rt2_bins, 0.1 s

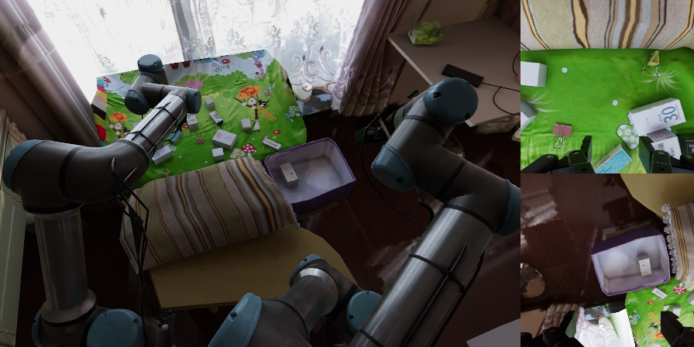R 378 -366 557, 48 -1 -88, 0 100 -1, 88. L 733 259 254, 0 0 -100, -27 96 0, 52. Camera -129 -37 1179, 57 -3 -82, -6 -100 -1

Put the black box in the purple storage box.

0 128 128 128 128 128 128 0 133 148 124 128 128 128 103
